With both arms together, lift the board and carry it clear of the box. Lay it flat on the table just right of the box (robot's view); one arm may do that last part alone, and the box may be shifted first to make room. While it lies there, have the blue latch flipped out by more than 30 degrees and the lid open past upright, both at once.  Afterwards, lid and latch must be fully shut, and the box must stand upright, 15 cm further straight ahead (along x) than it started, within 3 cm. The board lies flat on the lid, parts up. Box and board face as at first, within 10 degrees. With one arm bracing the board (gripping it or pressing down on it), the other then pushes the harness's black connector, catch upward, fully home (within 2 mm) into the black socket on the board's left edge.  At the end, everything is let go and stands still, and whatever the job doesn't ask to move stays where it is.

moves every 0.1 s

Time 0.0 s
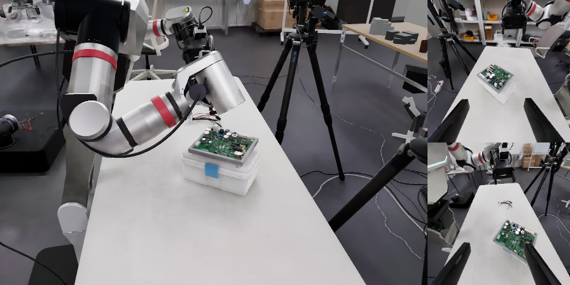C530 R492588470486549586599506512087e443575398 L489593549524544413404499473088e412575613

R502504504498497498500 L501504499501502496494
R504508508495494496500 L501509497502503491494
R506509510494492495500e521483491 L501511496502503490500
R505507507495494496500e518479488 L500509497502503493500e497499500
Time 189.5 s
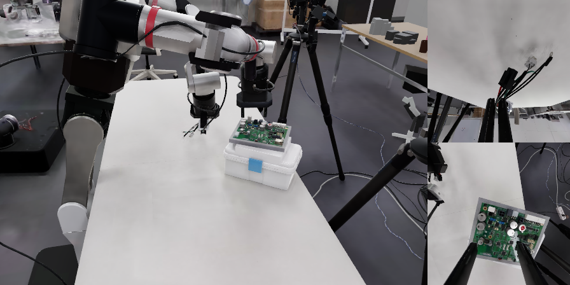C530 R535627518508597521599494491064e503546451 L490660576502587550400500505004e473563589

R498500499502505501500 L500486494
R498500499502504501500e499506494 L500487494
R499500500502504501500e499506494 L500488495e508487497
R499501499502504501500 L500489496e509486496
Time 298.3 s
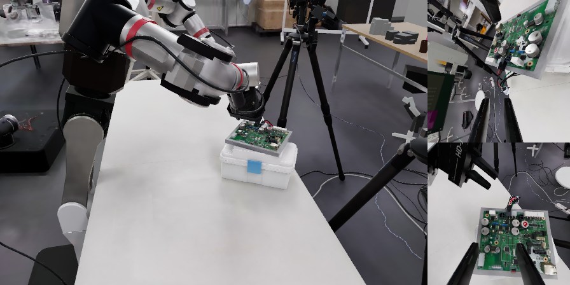C530 R529629512523583551591501458059e494554424 L542634548556552435431572498020e465554605

R502493502 L498499502
R503493501 L498499501
R504492501 L499499501
R505491501 L499498502
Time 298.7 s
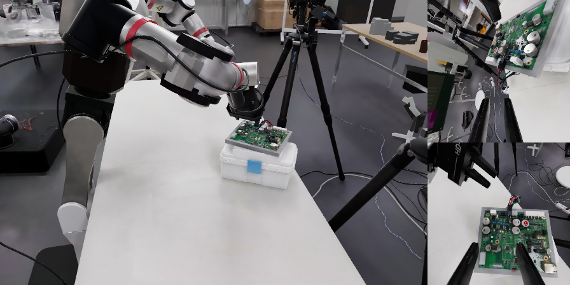C530 R529628512523583551591501458059e494554423 L541634548556552435431572498020e465554606

R504491502 L499498502
R504492502
R504493502
R504493502
R504494502
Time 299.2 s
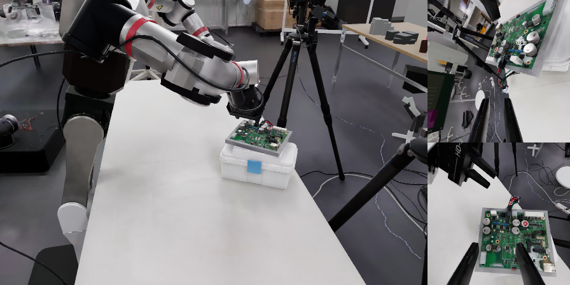C530 R529627512523583551591501458059e494554423 L541633549556552435431572498020e465553606

R504494501
R503496501
R502497501
hold
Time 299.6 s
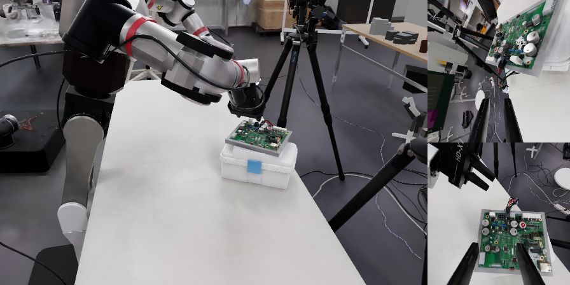C530 R530626512524582551591501458059e495553423 L541633549556552435431572498020e465553606

hold
hold
hold
hold
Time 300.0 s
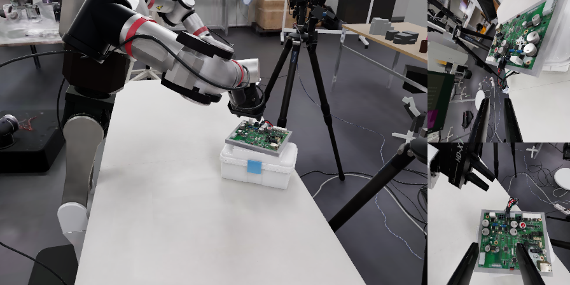C530 R530626512524582552591501458059e495553423 L541633549556552435431572498020e465553606

hold
hold
hold
hold
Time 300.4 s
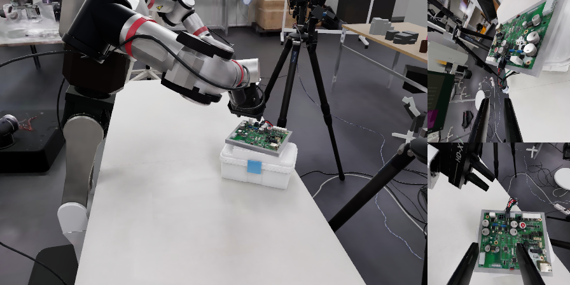C530 R530626512524582552591501458059e495553423 L541633549556552435431572498020e465553606

hold
hold
hold
hold
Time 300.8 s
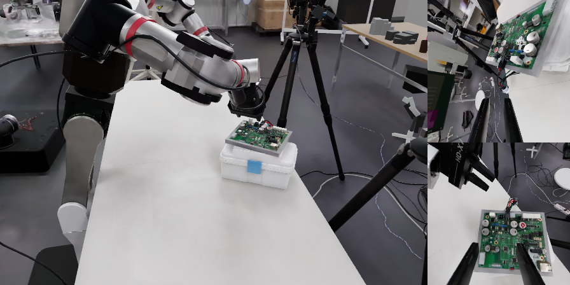C530 R530626512524582552591501458059e495553423 L541633549556552435431572498020e465553606

done
